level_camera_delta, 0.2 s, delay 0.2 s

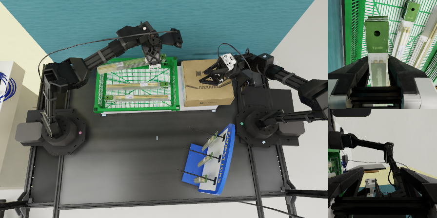R 151 731 376, -89 -13 -45, 12 -99 6, 56. L -51 830 504, -1 100 -1, 22 -1 -98, 21. Camera 1032, 0 95 33, 100 0 0

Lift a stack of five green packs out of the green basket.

R500500500 L497434481501462499479
